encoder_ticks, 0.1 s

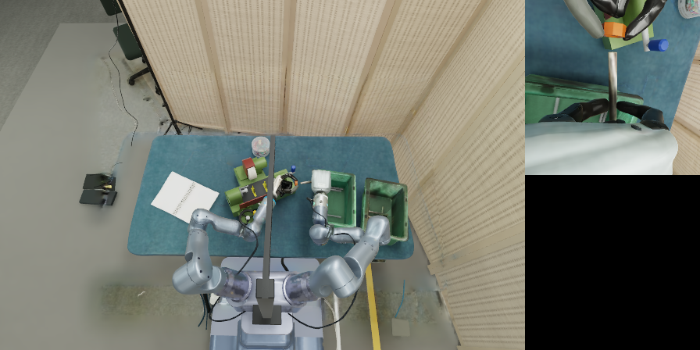R joints 41 -88 34 -119 -30 91 -76, 464 -203 229, 33 5 -94, 93 15 34, 9, tips 1 107 99, -20 120 129, -26 79 87, -42 75 79, -59 69 78. L joints -65 -111 -32 -90 28 67 -14, 447 -121 235, 16 -99 0, 99 16 0, 22, tips 1 94 113, 21 119 144, 30 69 105, 44 68 91, 58 62 77. Camera -152 -7 1407, 48 3 -88, 3 -100 -2
2509,1051,2432,696,1707,3088,1184,9,1,107,99,-20,120,129,-26,79,87,-42,75,79,-59,69,78,1309,781,1680,1028,2366,2805,1893,22,1,94,113,21,119,144,30,69,105,44,68,91,58,62,77

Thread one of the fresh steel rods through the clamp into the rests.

2522,1034,2433,696,1706,3106,1173,0,1,107,99,-20,120,129,-26,79,87,-42,75,79,-59,69,78,1309,781,1680,1028,2366,2805,1893,0,1,94,114,21,119,144,30,69,105,44,68,91,58,62,77
